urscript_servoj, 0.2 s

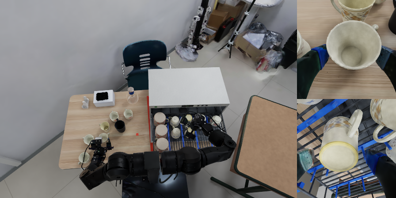R joints 42 70 -65 94 58 30 -64, 237 -274 136, 1 1 -100, 84 -55 1, 72. L joints 10 -51 35 60 -57 -6 -28, 257 337 57, 87 -3 -49, -3 -100 0, 65. Camera -129 16 1263, 50 -2 -87, -7 -100 -2
servoj([0.7309, 1.2294, -1.1393, 1.6374, 1.0186, 0.5274, -1.1170]) # right
rq_move(54) # right
servoj([0.1776, -0.8825, 0.6166, 1.0397, -0.9965, -0.1020, -0.4883]) # left
rq_move(74) # left

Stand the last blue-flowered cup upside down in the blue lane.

servoj([0.7846, 1.2928, -1.1034, 1.7189, 1.1096, 0.5470, -1.1894]) # right
rq_move(52) # right
servoj([0.3200, -1.0587, 0.5514, 1.2623, -1.1165, -0.1341, -0.4773]) # left
rq_move(188) # left
